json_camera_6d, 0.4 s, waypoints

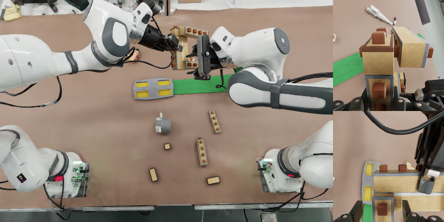R 92 -185 784, -58 -2 81, -8 -99 -8, 59. L 42 -246 790, 78 15 61, 61 2 -79, 31. Camera 1032, -1 -35 -94
{"right": {"position": [0.092, -0.185, 0.784], "rotation": [-0.811, 0.107, -0.575, -0.076, -0.994, -0.077], "gripper": 0.059}, "left": {"position": [0.042, -0.246, 0.790], "rotation": [0.137, -0.988, 0.076, 0.614, 0.025, -0.789], "gripper": 0.031}}

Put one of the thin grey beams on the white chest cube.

{"right": {"position": [0.116, -0.188, 0.746], "rotation": [-0.815, 0.108, -0.569, -0.077, -0.994, -0.079], "gripper": 0.059}, "left": {"position": [0.041, -0.247, 0.791], "rotation": [0.138, -0.988, 0.076, 0.614, 0.025, -0.789], "gripper": 0.000}}
